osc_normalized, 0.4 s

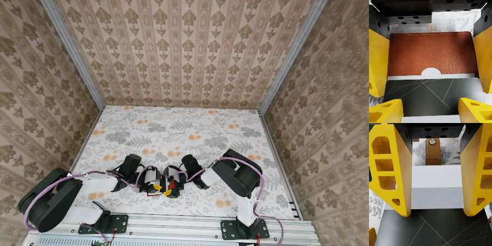R 183 56 17, -12 89 -44, 99 13 -1, 92. L 182 86 29, 10 -80 -60, -99 -12 -1, 45. Camera -116 -40 837, 65 1 -76, 3 -100 1

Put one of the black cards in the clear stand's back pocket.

[0.001, -0.001, -0.005, 0.000, 0.000, 0.000, -0.84, 0.003, 0.004, 0.000, 0.000, 0.000, 0.000, 0.06]
